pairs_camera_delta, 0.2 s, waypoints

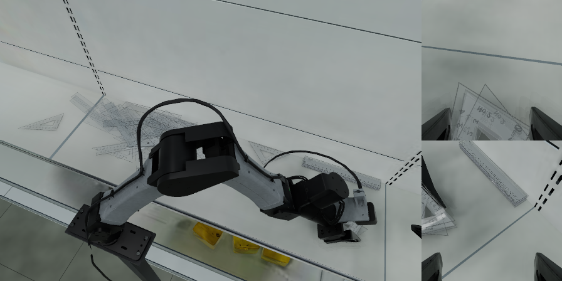R 475 174 635, -44 -21 87, 84 -44 32, 74. L 344 206 706, 84 40 36, -15 81 -56, 61. Camera 725, 0 -58 -82

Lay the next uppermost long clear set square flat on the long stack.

R: position x=+0 y=+0 z=+0 rotation rx=+0.0 ry=+0.0 rz=-0.1 grip=+1 | L: position x=-1 y=+0 z=+2 rotation rx=-0.1 ry=-0.2 rz=+0.1 grip=-3
